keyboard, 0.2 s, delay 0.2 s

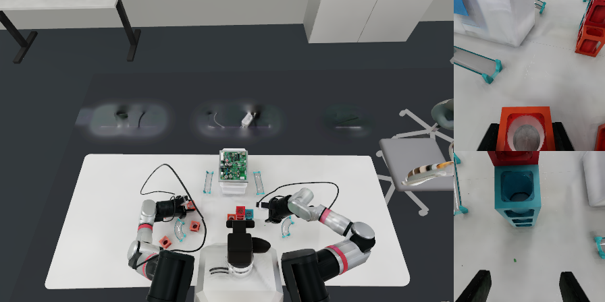R 187 1293 398, -47 88 5, 11 0 99, 66. L -230 1373 466, 79 53 29, 34 0 -94, 45. Camera 1425, -2 86 51, 100 2 0

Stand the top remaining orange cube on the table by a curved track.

L> a1 f9 x12
